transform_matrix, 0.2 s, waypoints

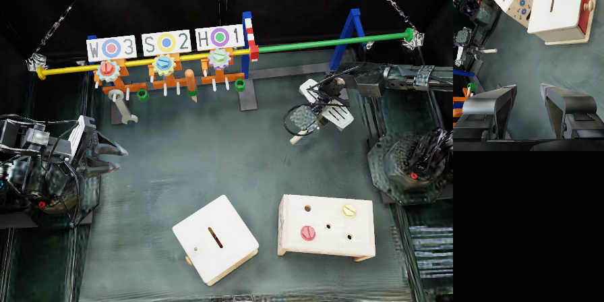R 133 -232 74, -4 11 -99, -80 -59 -3, 15. L -10 247 251, -6 -78 -62, -54 55 -64, 29. Camera -309 23 1003, 37 -1 -93, -6 -100 -2
right matrix: 0.593 -0.805 -0.036 0.133 -0.798 -0.593 0.107 -0.232 -0.107 -0.034 -0.994 0.074; gripper: 0.015
left matrix: -0.840 -0.539 -0.063 -0.010 -0.297 0.553 -0.779 0.247 0.455 -0.635 -0.624 0.251; gripper: 0.029

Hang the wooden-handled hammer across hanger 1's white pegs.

right matrix: 0.704 -0.704 0.093 0.137 -0.709 -0.704 0.043 -0.199 0.035 -0.096 -0.995 0.095; gripper: 0.000
left matrix: -0.840 -0.539 -0.069 -0.012 -0.291 0.554 -0.780 0.244 0.459 -0.634 -0.622 0.253
